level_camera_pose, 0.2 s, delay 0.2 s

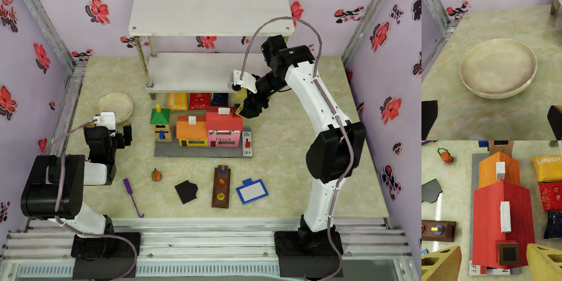R 88 720 529, -63 78 0, 0 1 100, 52. L -345 862 541, -20 38 90, 98 16 14, 93. Camera 952, 0 87 49, 100 0 0
R522680382437578500500501600052 L414715385480538590598516514093

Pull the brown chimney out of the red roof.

R521688386439579501501500600052
